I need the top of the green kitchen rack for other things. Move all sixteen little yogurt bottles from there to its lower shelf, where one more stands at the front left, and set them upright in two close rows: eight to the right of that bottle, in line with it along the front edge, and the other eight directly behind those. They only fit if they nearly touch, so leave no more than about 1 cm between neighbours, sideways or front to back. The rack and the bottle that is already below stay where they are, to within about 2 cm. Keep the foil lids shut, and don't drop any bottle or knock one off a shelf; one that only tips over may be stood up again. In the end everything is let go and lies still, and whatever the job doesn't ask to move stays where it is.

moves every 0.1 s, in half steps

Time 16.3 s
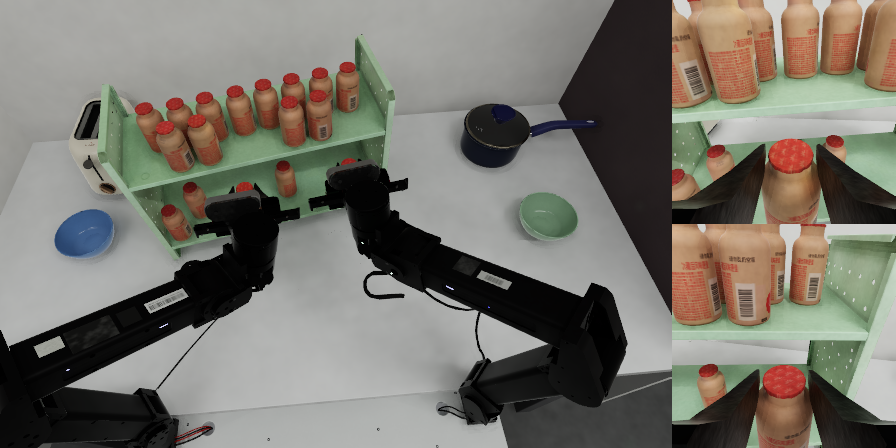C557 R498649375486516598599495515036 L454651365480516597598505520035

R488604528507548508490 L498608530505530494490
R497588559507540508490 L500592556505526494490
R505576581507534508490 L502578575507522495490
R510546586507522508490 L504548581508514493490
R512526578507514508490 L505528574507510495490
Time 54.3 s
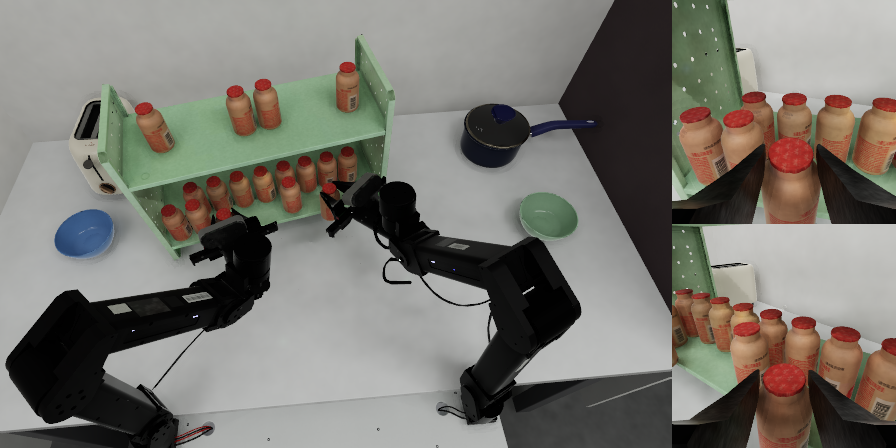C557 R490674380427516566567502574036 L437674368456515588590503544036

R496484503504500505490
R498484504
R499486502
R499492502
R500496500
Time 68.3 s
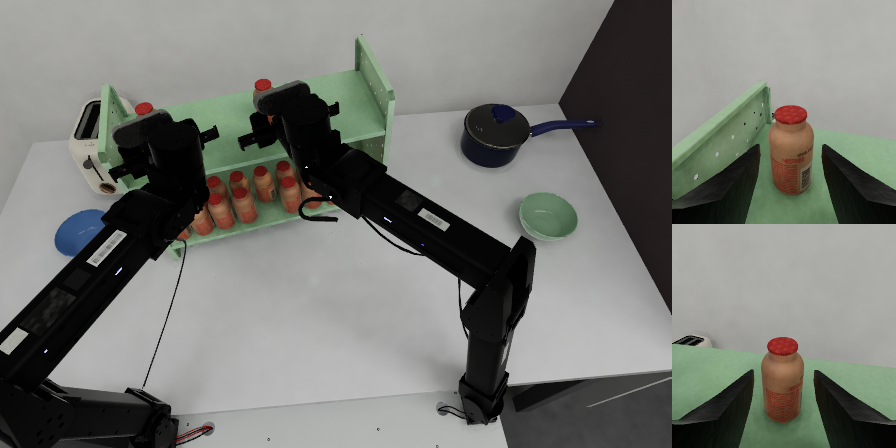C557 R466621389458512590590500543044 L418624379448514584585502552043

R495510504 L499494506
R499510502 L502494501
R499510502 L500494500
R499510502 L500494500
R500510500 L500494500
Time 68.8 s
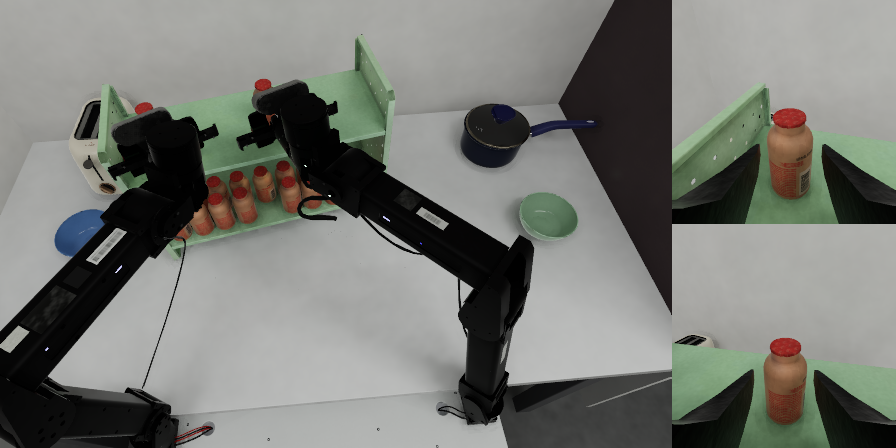C557 R466621389457512590590500543044 L418624379448514584585502552043

R500508500
R500506500
R500504500
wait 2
R492502516 L492500512
R486500531 L485500526
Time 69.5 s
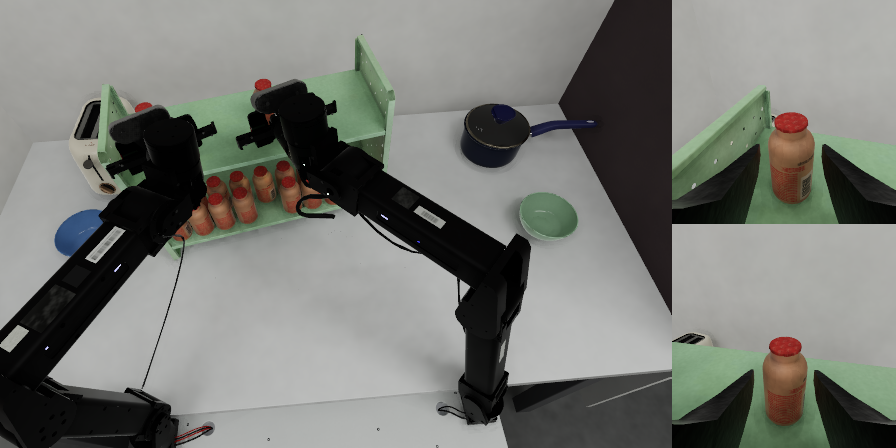C557 R465622391458513590590499543044 L417623380448514584585502552043

R483500543 L478500538
R480498544 L478502543
R482498536 L482500536
R485500524 L489500526
R494498512 L495498513
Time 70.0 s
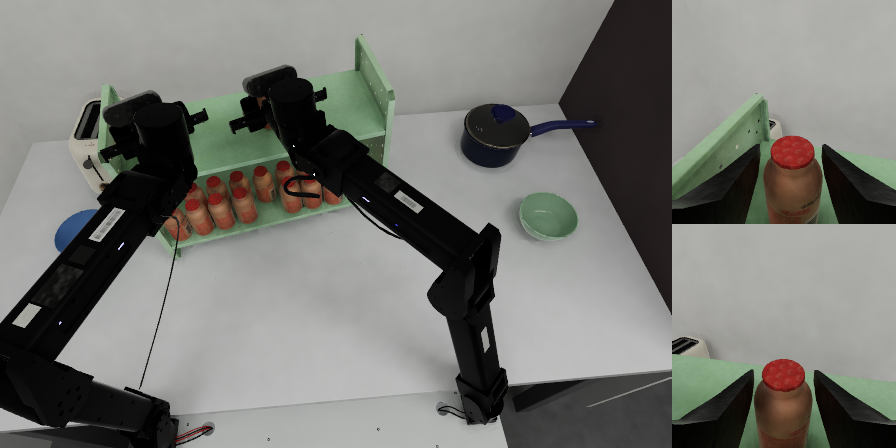C557 R461623400458514590590500543044 L412624388448514584585502552043

R498496504 L499500506
hold
hold
hold
hold
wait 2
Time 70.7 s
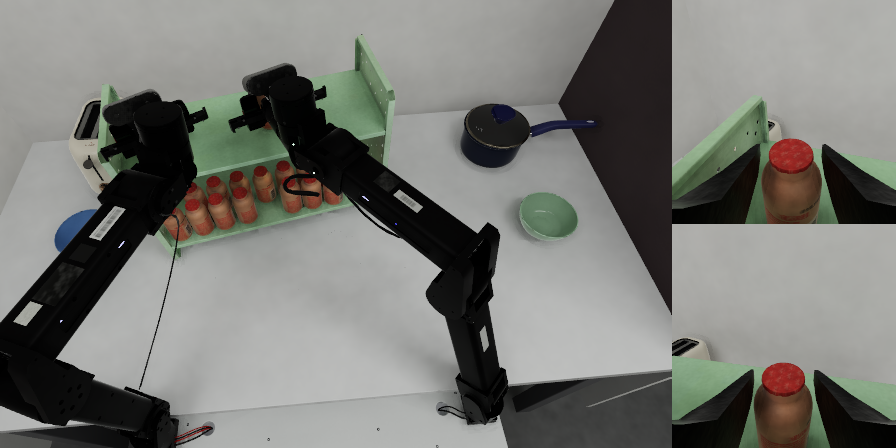C557 R461622400457514589590500543044 L412623388448514584585502552043

hold
hold
R500500500500500500479 L500500500500500500480
R500500500500500500479 L500498500500500500480
R503488495500502500487 L504488493500500500488
R506478488500502500488 L507478486500500500489
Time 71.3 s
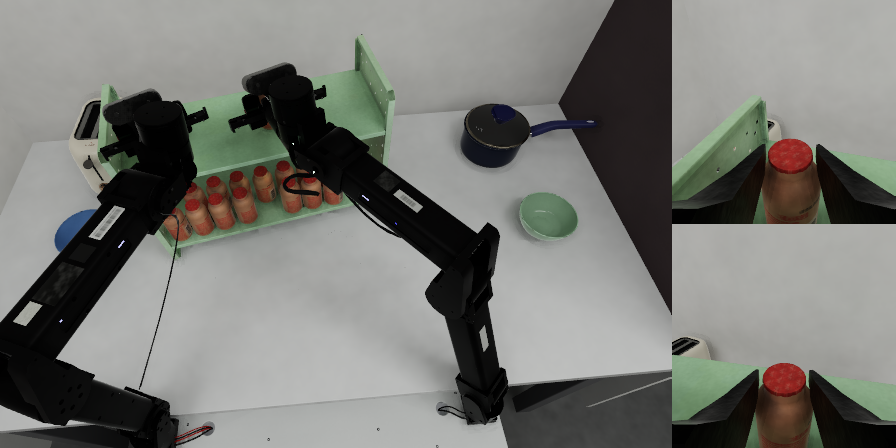C557 R461622400457514589590499543037 L412623388448515584585502552035

R525476456502502501488 L526476457500500500489
R537474427 L539476428
R553470397 L554480399504500497490
R562470383504504505490 L561488385503500499490
R570486394505508507490 L565506394501504498490
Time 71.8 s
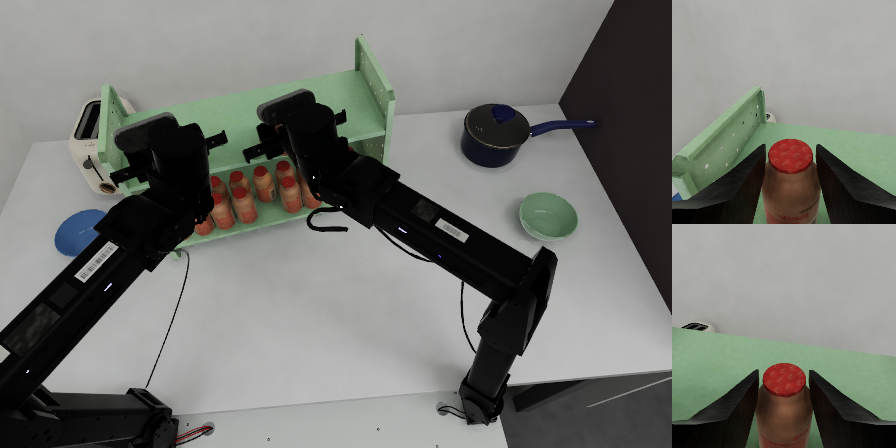C557 R470621382458517589590497543037 L424619372452514586587503549035

R572504411505510507490 L564522409501504498490
R578548452504514506490 L568562447500508500490
R582578484504514506490 L570592473503510499490
R580592507504514506490 L568608499504512497490
R577590517504514509490 L566606511505514494490
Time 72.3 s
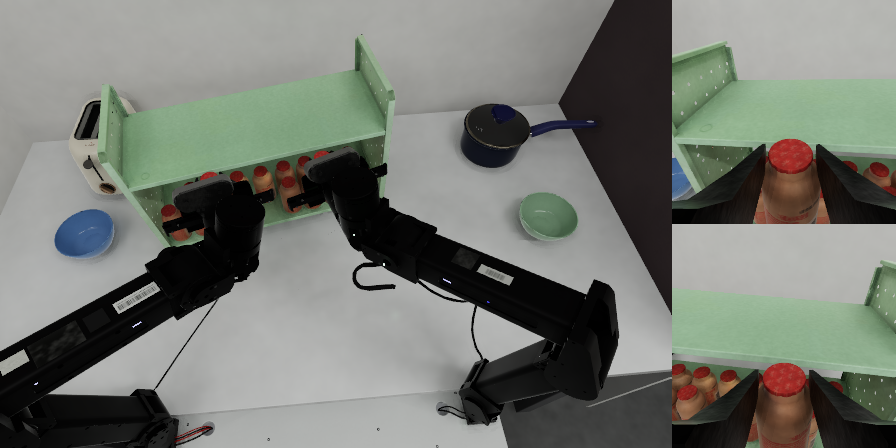C557 R489641371467517593594495535037 L443639361461515591592505539035

R571588519508512511490 L565604518505514494490
R571588519508510511490 L569604519505516494490
R565586527508508511490 L566602525505514496490
R557580534508506511490 L560600533505510496490
R536562543509504509490 L540582541505506496490
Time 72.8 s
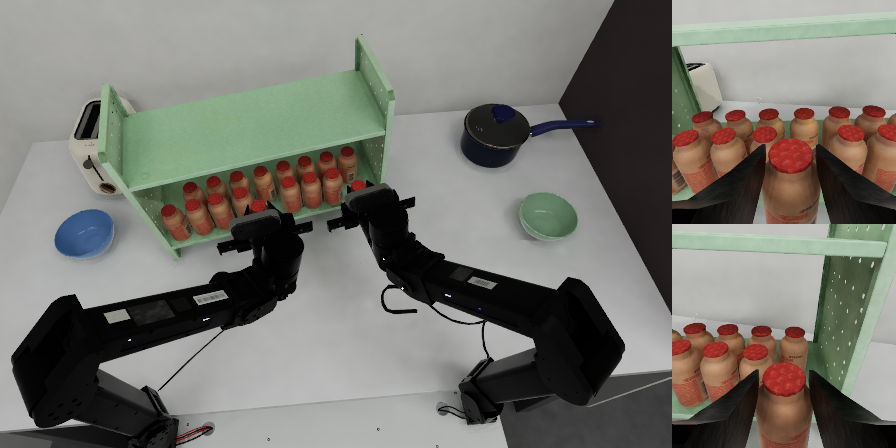C557 R505668378474517595596497526037 L458667367471516594596505529035

R517546549508502506490 L524564546505504494490
R501516541509500509490 L505532539505500494490
R496500529508498506490 L501514530
R494484515508498506490 L499496515
R499478506508500506490 L499494506
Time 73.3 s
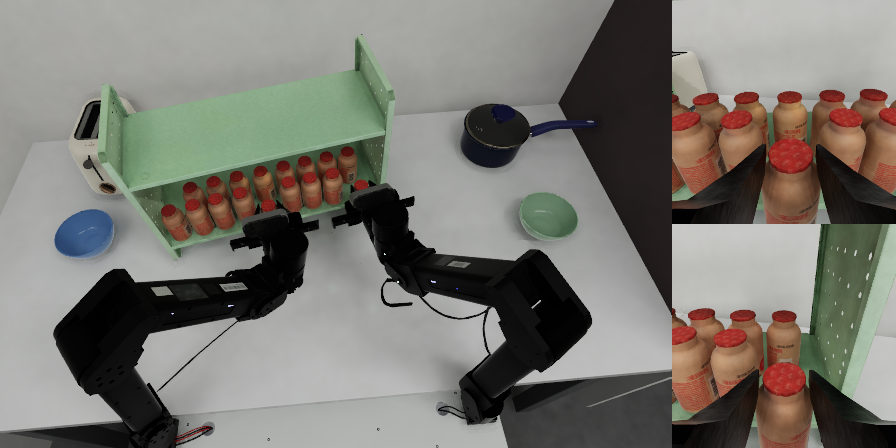C557 R506675385474516595596498526037 L459675374472515595596503528035

R499480502506500505490 L500494500
R500482500504500505490 L499494502
R500482500504500505490 L500494500
R500482500504500505490 L500496500
R500484500 L500496500
R500488500
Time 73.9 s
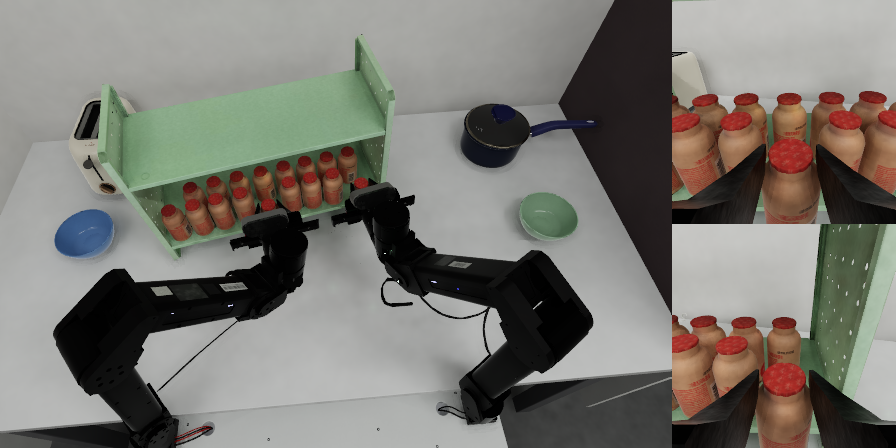C557 R506673385474514595596499527037 L459674374472515595596502528035

R500494500
hold
hold
hold
R498500513 L498500513
R494502524 L494500524
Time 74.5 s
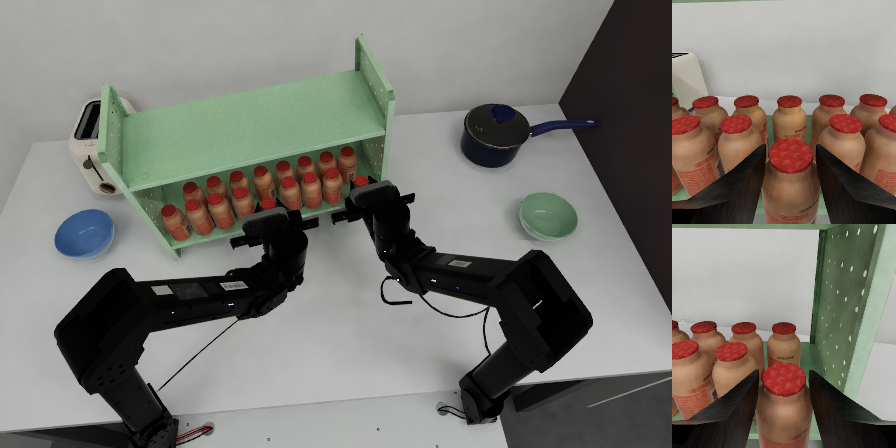C557 R506672386474513596596500526037 L459674376471514595596502529035

R490506537 L492504538
R486510540 L492508543
R486508540 L492508543
R488508537 L492506538
R493510528 L494504529
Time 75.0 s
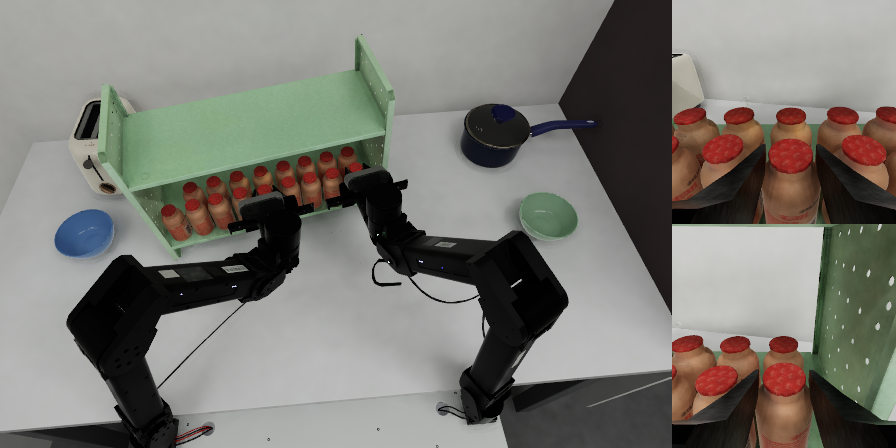C557 R503673395474513596596500526037 L456675385471514595596502529035

R494512520 L498504521
R495512509 L501508512
R498514504 L502512505
R500512500 L501510503
R500510500 L502508501
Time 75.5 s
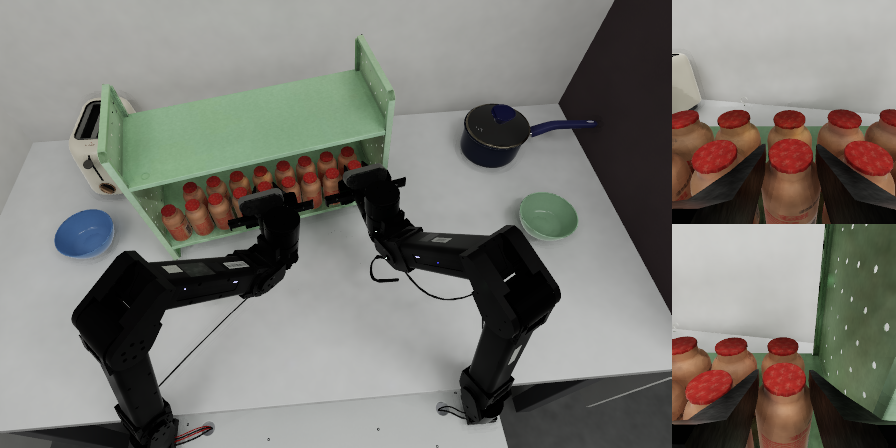C557 R502674397474513596597500526037 L456675387471514595596502529035

R500510500 L502508501
R500510500 L500508500
R500510500 L500508500
R500510500 L500506500
R501508498 L500504500
R501506498
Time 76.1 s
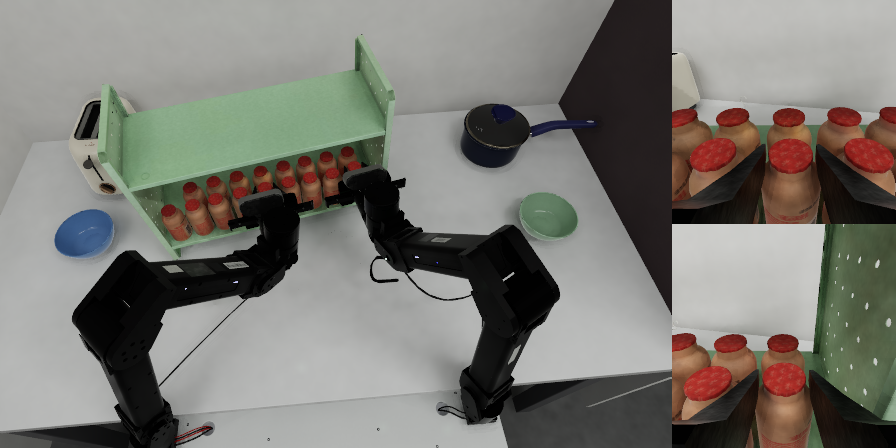C557 R502675397474513596597500526037 L456676387472514595596502528035

hold
hold
hold
R500500500500500500514 L500500500500500500514
R500500500500500500508 L500500500500500500509
R503494486 L505494487500500500505
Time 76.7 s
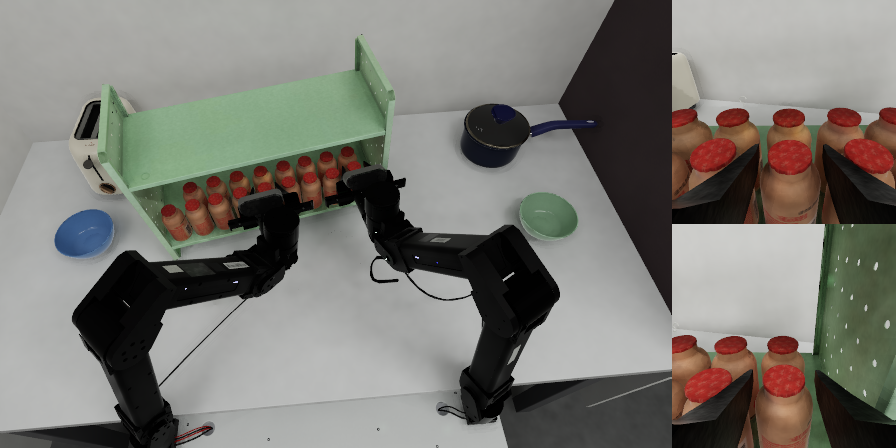C557 R502674397474512596597500526046 L456676387472514595596501528045

R507490472 L508488475
R518482438 L518480438
R528482406 L525476407
R530482401 L529478400
R530486410 L522480408
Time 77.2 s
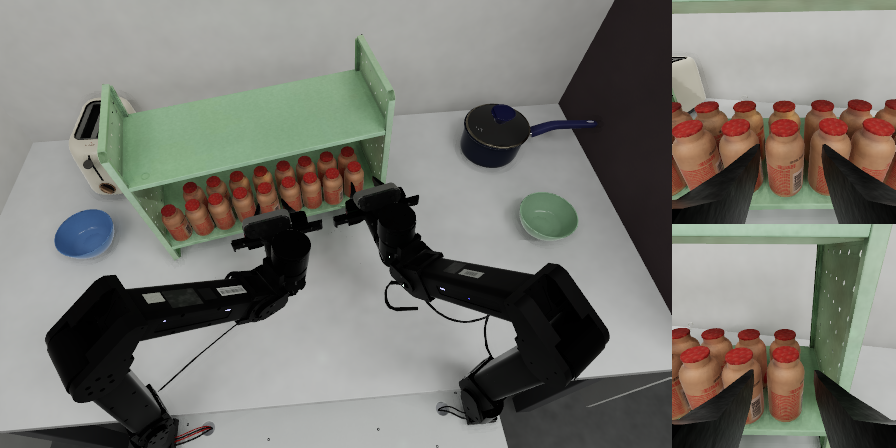C557 R507668380473511596596500527044 L462670370473514595596501527043

R523496438 L511490434
R516502459 L505494455
R508506480 L499500479
R506506492 L498500490
R504508497 L497502496
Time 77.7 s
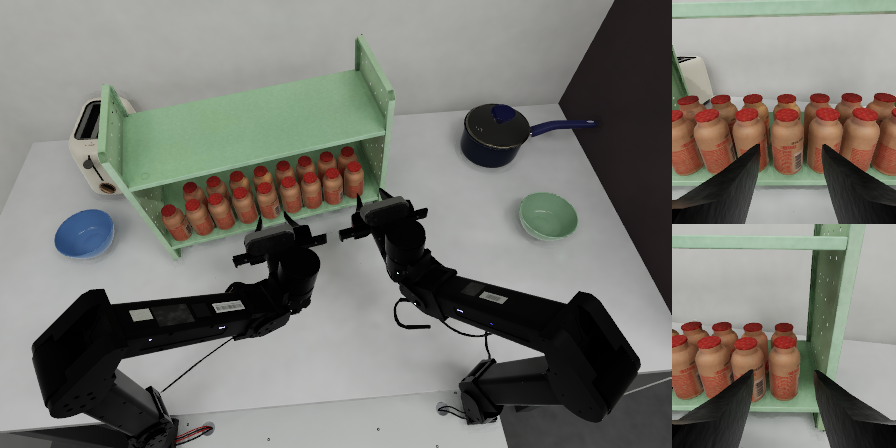C557 R509667373473512596596500527044 L464669363472514595596502528043

R503508499
R501506498
R501506498
R503504499
hold
hold
